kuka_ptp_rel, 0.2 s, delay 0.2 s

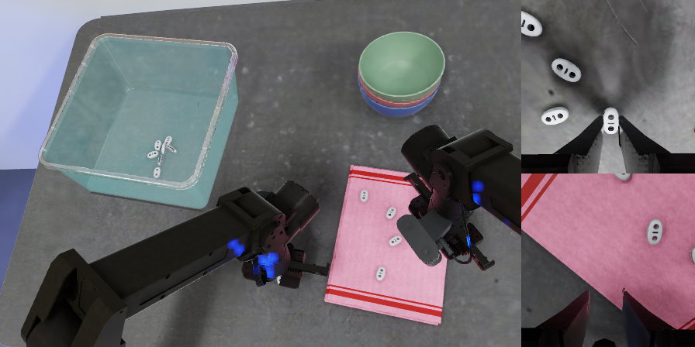R joints 28 106 78 -61 1 -94, 305 -150 57, -1 0 -100, 85 53 -1, 25. L joints -38 102 66 -52 0 -28, 245 104 22, 0 -3 -100, -18 -98 3, 11. Camera 2 -7 844, 47 17 -87, 7 -99 -15

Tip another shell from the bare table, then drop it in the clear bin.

R: GRIP(26.2)
L: PTP_REL {A1 2.57, A2 -4.33, A3 -6.30, A4 16.33, A5 10.30, A6 -4.29}
L: GRIP(0.0)
